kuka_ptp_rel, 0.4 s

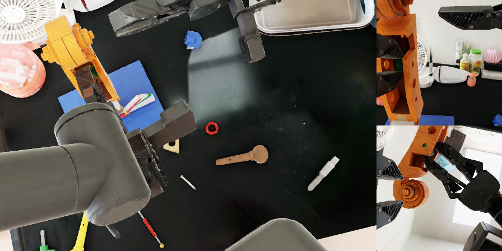R joints -88 -55 99 -86 35 -44 -34, 471 -27 334, 10 99 1, -20 1 98, 34. L joints -127 14 -127 -131 117 49 73, 453 57 237, 86 -3 -50, -50 1 -86, 22. Camera 190 1 928, 16 -8 -98, -46 -89 0

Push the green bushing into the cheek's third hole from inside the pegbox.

R: GRIP(35.5)
L: PTP_REL {A1 0.56, A2 -0.46, A3 0.70, A4 0.59, A5 0.48, A6 0.64, A7 0.44}
L: GRIP(0.0)
